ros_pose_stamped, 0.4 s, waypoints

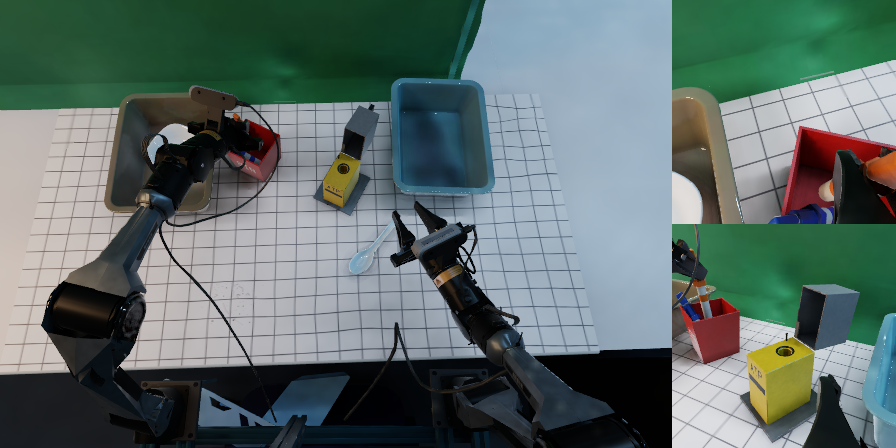R 329 -182 190, 90 41 -13, 42 -91 0, 39. L 536 144 175, 73 -23 -64, -30 -95 0, 17. Camera 73 -32 878, 33 -2 -94, -3 -100 1
right_pose: {position: {x: 0.3288, y: -0.1815, z: 0.1900}, orientation: {x: -0.735, y: -0.161, z: -0.644, w: 0.139}}
right_gripper: {position: 0.0388}
left_pose: {position: {x: 0.5365, y: 0.1438, z: 0.1752}, orientation: {x: 0.895, y: -0.138, z: 0.419, w: 0.064}}
left_gripper: {position: 0.0167}

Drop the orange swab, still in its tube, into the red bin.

right_pose: {position: {x: 0.3290, y: -0.1817, z: 0.1899}, orientation: {x: -0.735, y: -0.161, z: -0.644, w: 0.139}}
right_gripper: {position: 0.0398}
left_pose: {position: {x: 0.5357, y: 0.1485, z: 0.1554}, orientation: {x: 0.897, y: -0.136, z: 0.415, w: 0.062}}
left_gripper: {position: 0.0000}
